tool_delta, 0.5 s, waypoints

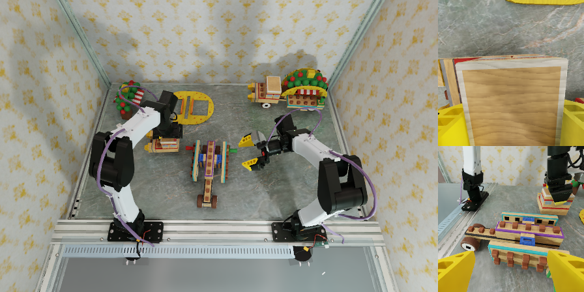R 96 786 410, -96 25 -12, -12 2 99, 74. L -201 867 539, -1 98 21, 100 0 4, 63. Camera 954, 1 87 49, 100 -1 0

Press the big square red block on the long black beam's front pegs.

R500500500500500500499 L512487475512504449459
